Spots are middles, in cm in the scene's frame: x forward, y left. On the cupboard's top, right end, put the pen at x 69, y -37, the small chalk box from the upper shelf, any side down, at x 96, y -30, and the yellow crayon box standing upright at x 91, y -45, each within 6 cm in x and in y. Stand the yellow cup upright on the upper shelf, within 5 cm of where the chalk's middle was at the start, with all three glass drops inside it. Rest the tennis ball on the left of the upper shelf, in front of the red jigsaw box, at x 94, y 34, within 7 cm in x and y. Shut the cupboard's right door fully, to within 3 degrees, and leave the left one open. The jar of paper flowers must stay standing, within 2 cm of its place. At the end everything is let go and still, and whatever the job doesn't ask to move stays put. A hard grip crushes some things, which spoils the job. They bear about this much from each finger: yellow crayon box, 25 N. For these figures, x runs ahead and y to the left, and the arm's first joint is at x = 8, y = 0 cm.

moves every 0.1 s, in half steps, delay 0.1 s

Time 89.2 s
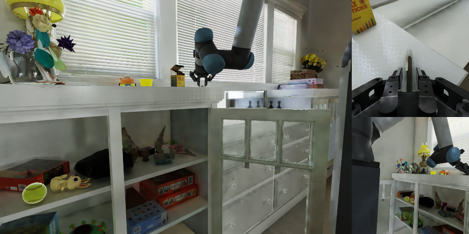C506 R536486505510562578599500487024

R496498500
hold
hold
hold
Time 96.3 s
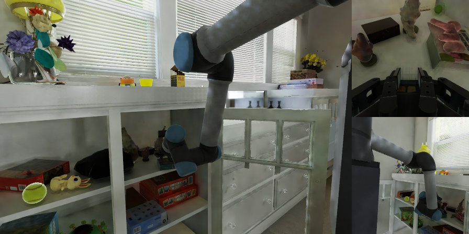C506 R484580489481558579597500524030

R507494480
R503494490
R500494496
R498494500
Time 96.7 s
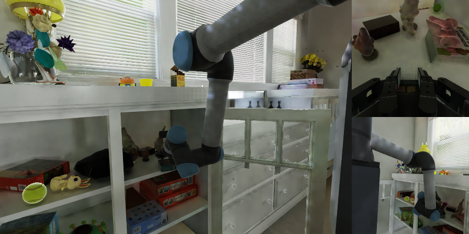C506 R485580485481558579597500524030

R498494502
R498494502
R498494504
R498496502
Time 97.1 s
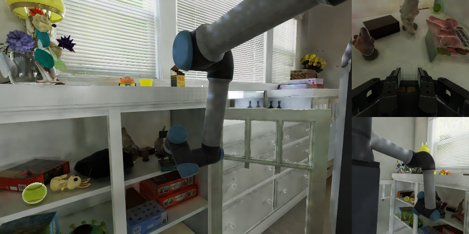C506 R485580485481558579597500524030

R498496502
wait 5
R500478500
R500454500
R504424496504498498500
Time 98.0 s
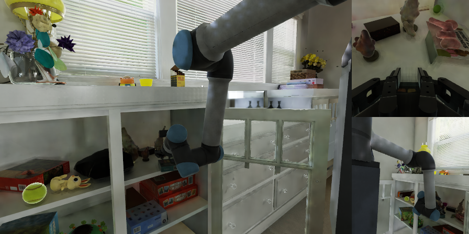C506 R485579485480558579597500524030

R507400490506496494500
R528410462519484481500
R544426437532474468500
R564450408547462453500
